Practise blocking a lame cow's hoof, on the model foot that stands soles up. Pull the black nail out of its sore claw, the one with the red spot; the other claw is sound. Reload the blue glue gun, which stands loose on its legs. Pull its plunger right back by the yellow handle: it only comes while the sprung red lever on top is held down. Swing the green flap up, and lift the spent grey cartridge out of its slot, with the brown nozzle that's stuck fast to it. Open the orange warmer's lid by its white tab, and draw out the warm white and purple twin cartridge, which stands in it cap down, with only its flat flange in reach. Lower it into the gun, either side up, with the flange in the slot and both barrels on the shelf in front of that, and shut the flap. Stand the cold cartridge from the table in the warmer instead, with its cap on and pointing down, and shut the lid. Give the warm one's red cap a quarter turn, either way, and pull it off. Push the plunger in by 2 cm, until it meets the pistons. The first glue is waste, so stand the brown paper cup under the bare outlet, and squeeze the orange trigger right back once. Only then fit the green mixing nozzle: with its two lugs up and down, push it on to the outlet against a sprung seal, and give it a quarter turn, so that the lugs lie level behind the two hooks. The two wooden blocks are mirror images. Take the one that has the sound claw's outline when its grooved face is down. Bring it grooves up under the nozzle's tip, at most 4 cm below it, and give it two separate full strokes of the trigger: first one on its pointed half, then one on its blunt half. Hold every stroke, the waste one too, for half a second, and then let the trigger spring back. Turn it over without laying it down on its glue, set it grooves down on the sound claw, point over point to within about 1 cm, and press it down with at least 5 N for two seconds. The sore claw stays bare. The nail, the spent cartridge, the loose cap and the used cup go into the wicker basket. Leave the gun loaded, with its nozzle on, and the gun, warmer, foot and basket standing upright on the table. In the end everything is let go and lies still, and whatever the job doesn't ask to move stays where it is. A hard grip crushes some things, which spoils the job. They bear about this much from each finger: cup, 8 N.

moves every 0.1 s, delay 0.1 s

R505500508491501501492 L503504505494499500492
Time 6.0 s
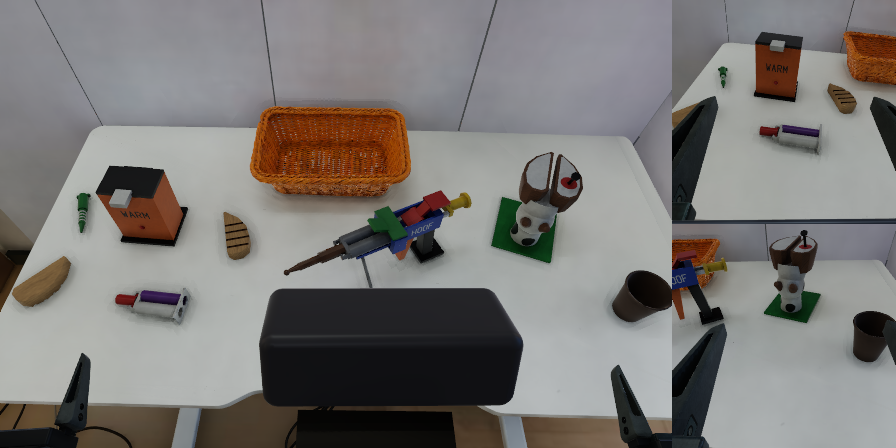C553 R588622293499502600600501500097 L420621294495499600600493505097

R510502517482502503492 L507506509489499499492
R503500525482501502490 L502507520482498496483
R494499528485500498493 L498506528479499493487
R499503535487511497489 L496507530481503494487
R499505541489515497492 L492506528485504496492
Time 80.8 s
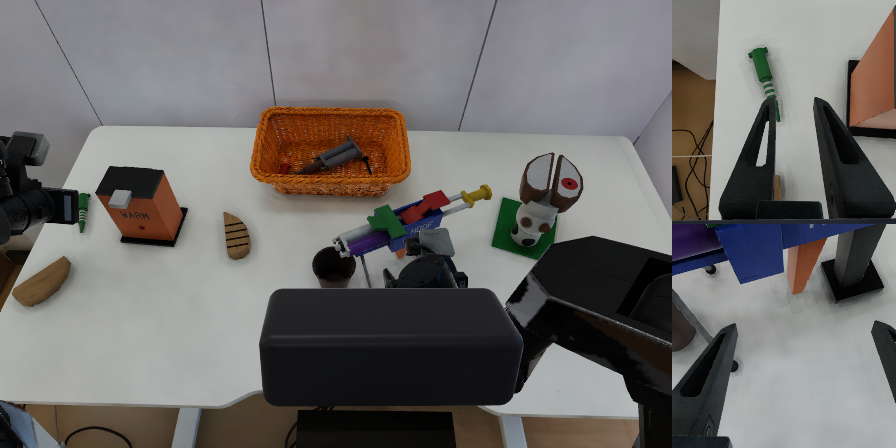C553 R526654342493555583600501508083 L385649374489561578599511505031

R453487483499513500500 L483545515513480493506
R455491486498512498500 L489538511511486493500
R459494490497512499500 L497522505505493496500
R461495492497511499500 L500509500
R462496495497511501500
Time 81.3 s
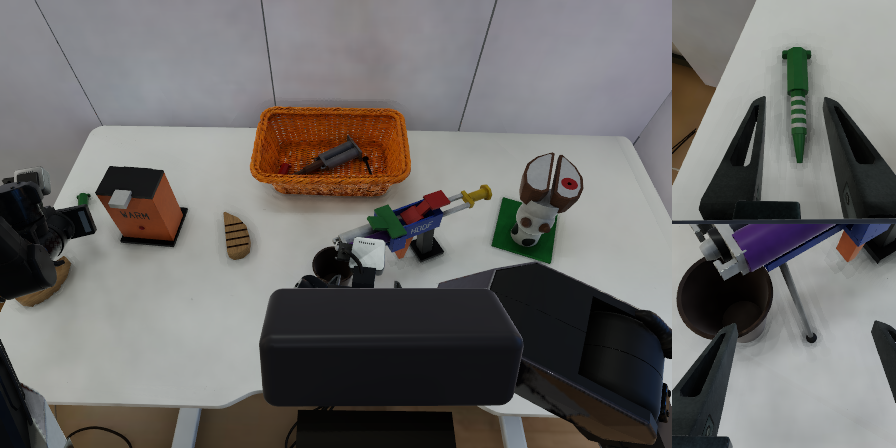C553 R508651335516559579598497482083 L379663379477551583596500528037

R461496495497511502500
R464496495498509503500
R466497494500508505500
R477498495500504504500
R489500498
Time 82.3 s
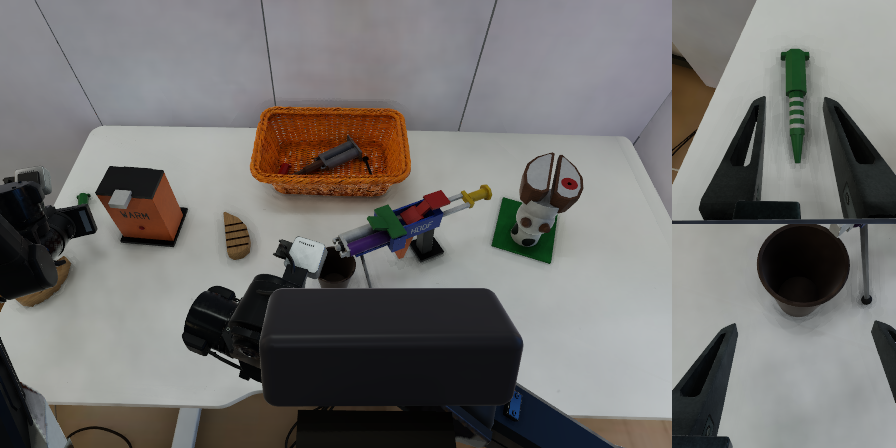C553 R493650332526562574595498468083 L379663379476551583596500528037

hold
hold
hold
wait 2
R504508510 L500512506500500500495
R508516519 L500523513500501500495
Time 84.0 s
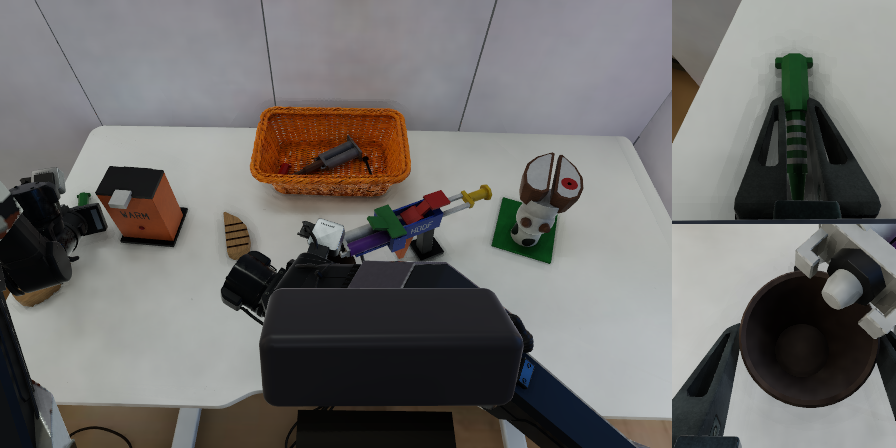C553 R499661347526561575595500468078 L378671386477550583596500527015

R500501500500500500488
R500501500500500500494
hold
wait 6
R494496492
R488491485
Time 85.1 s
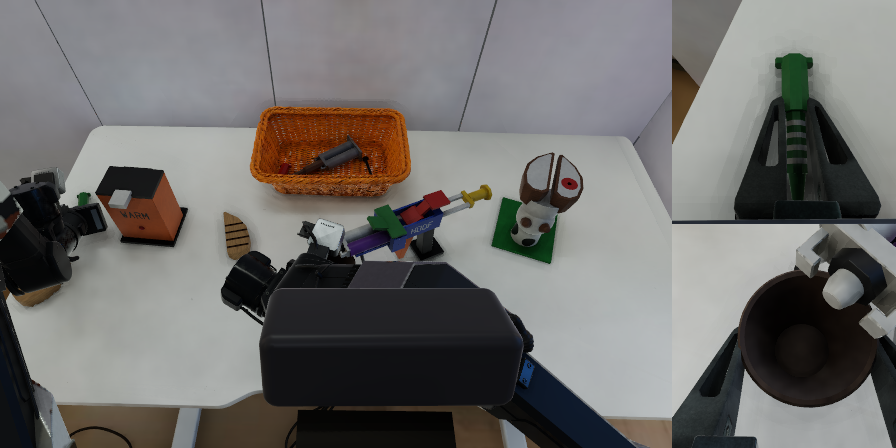C553 R499661347526562574594500467068 L378671386476550583596500527015

R469479490500492500500
R454468499501485501500
R463458523502483502500
R478453541501482502500
R505456556501489503500
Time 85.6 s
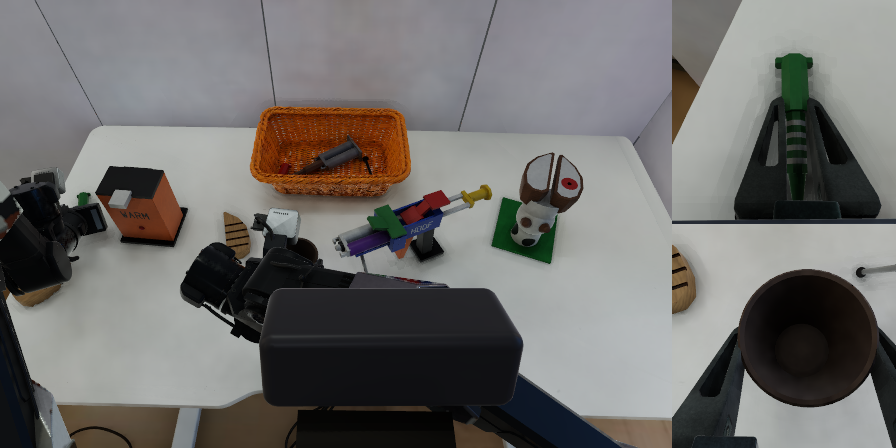C553 R482648349507563577600495494068 L378671386476550583596500527015

R524460562502494504500
R536470560502497503500
R542478558501498502500
R543481556500493501500
R543480557500489501500
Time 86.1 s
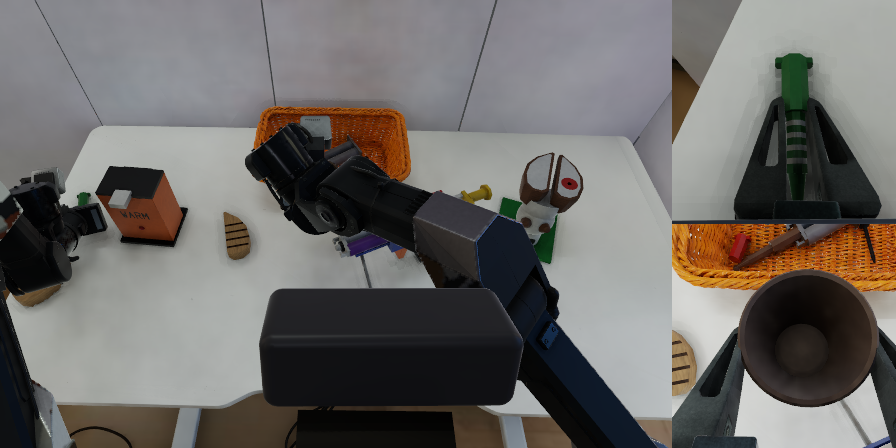C553 R495636378494563578600499509068 L378671386476550583596500527015

R543489556502488502500
R540499556504488503500
R530520544502493501500
R521534535501497500500
R504543522
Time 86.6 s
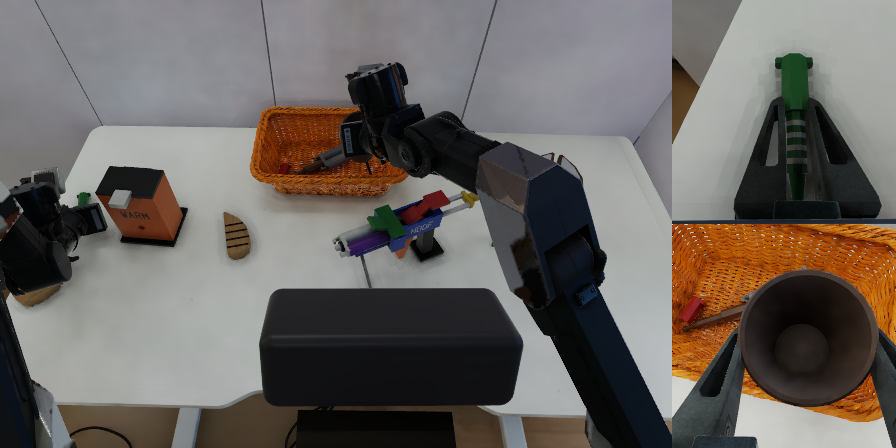C553 R511641403478560577596501527068 L378671386476550583596500527015

R497541516
R495534512
R495527511
R497513507500500500512
R498501503501500501512
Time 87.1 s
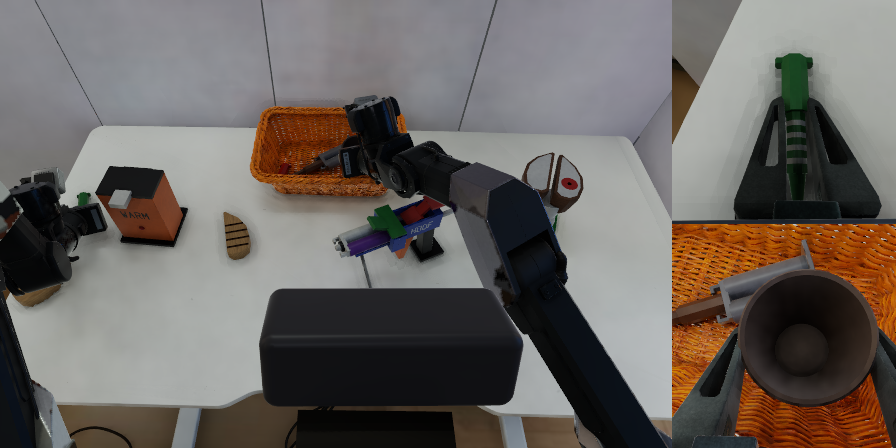C553 R509657408478561576596500527073 L378671386476550583596500527015

R499494501501500501507
R500493501
R501496501
R500496500
hold
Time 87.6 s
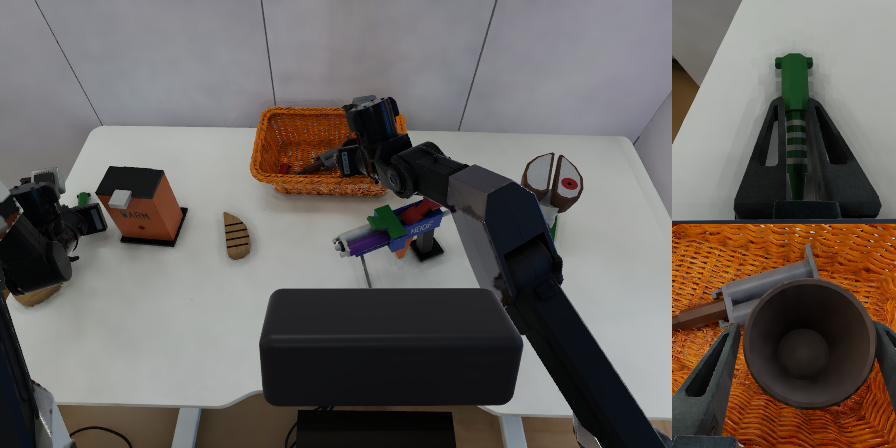C553 R509655408477560577596501528079 L378671386476550583596500527015

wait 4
R503487496500500500506 L500494499
R505473491500500500506 L501488497
R507454480498504504500 L507471485502501497490
R509445470495508508500 L512455474504502494490
R509457458490514512500 L520443476508506486490
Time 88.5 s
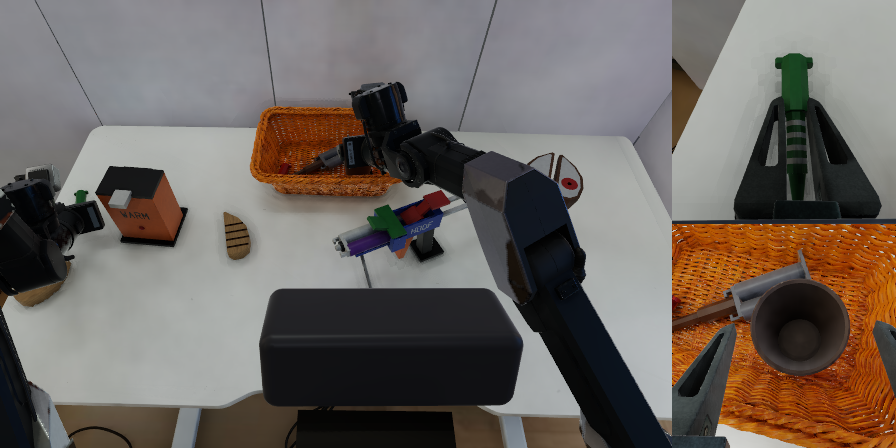C553 R512641401479563575597508521085 L382662382480550585597495525015

R507472450486519516500 L523438482512508480490
R505486446484520517500 L528441482511511479490
R505489447485521517500 L534446480509513481490
R507488448487522517507 L543457478505516483490
R507487448487522517507 L551466476503519486490
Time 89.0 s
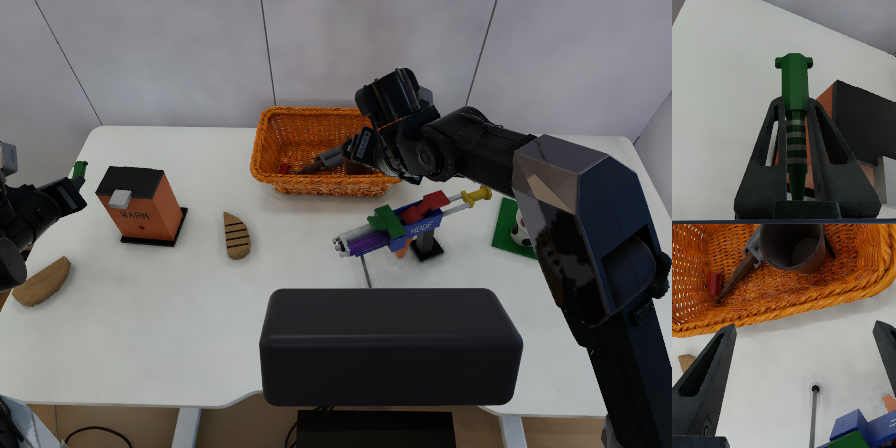C553 R516631374484576563585543471089 L401633372519534592590456498015

R511494449486522517500 L559483477499521488490
R515501451485521517500 L564495478497524489490
R515509458485521517500 L566506479494526487490
R512512466486522517500 L565512479492526486490
R506513475489519516500 L563515479490526484490
